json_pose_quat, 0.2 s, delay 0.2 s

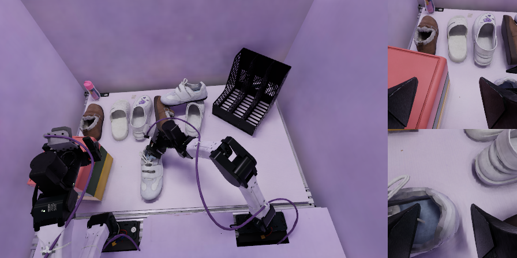R 347 158 75, 22 90 -38, 97 -22 3, 66. L 244 334 312, 96 13 -24, 13 -99 -1, 82. Camera -100 -49 924, 53 0 -85, -5 -100 -3
{"right": {"position": [0.347, 0.158, 0.075], "rotation": [0.338, -0.644, -0.524, -0.443], "gripper": 0.066}, "left": {"position": [0.244, 0.334, 0.312], "rotation": [0.044, -0.786, -0.046, -0.615], "gripper": 0.082}}

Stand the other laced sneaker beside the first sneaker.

{"right": {"position": [0.367, 0.090, 0.138], "rotation": [0.307, -0.690, -0.473, -0.454], "gripper": 0.067}}
